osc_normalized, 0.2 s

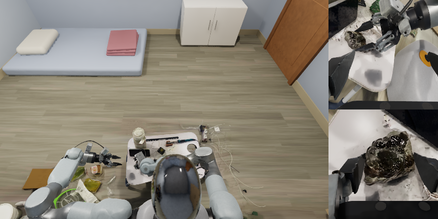R 417 224 15, 41 30 -86, 60 -80 0, 61. L 369 332 159, 6 -89 -46, -73 -35 58, 91. Camera -69 35 1277, 63 0 -78, 1 -100 0

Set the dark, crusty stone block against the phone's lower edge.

[0.012, 0.002, -0.007, 0.000, 0.000, 0.000, 0.56, 0.000, 0.000, 0.000, 0.000, 0.000, 0.000, -1.00]
